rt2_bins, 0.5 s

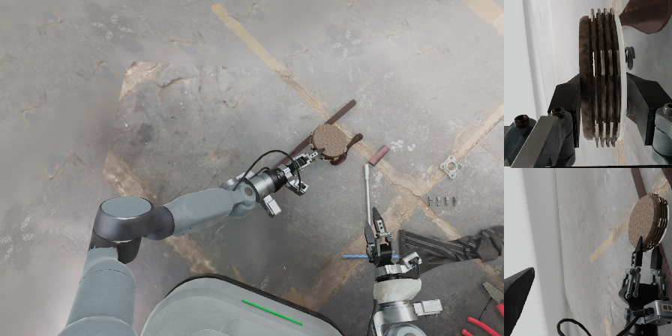R 350 -140 247, 82 45 -34, -30 -17 -94, 96. L 488 9 70, 74 -59 -31, -28 15 -95, 30. Camera 281 99 1143, 9 8 -99, 35 -94 -5

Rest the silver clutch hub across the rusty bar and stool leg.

0 128 128 128 128 128 128 14 128 129 125 128 128 128 255
